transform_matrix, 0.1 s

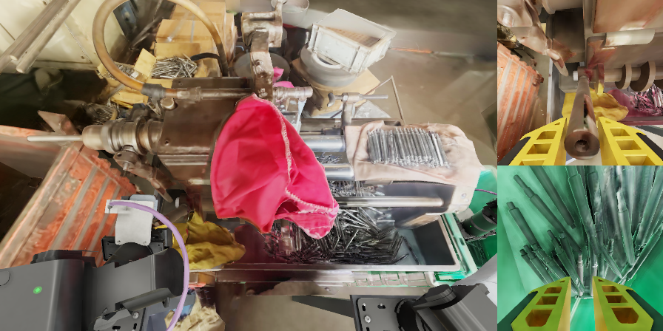R 224 -740 -304, -11 -18 -98, 18 -97 16, 18. L 149 191 82, 67 3 -74, -1 -100 -5, 26. Camera 48 1 539, 48 1 -88, 1 -100 -1
right matrix: 0.977 0.183 -0.106 0.224 0.162 -0.970 -0.183 -0.740 -0.137 0.162 -0.977 -0.304; gripper: 0.018
left matrix: 0.740 -0.014 0.672 0.149 -0.045 -0.999 0.029 0.191 0.671 -0.052 -0.740 0.082; gripper: 0.026

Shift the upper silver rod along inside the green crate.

right matrix: 0.981 0.181 -0.064 0.229 0.168 -0.971 -0.169 -0.737 -0.093 0.155 -0.984 -0.313; gripper: 0.016
left matrix: 0.740 -0.013 0.673 0.149 -0.044 -0.999 0.029 0.191 0.672 -0.051 -0.739 0.082; gripper: 0.000
